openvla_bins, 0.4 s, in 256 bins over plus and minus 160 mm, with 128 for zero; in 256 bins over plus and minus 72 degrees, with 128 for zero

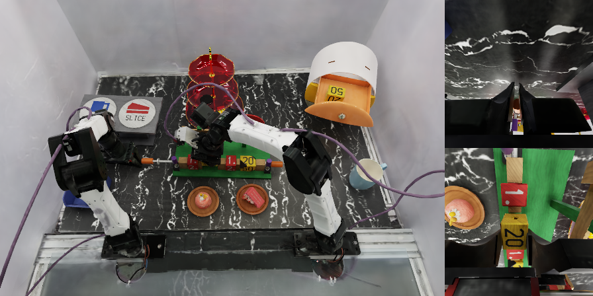R -44 34 980, -40 43 81, 4 -88 48, 42. L -314 58 1045, 14 54 83, 5 -84 54, 5. Camera 940, -2 -51 -86

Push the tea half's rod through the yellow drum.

129 132 135 127 129 127 83 128 128 128 128 128 128 11
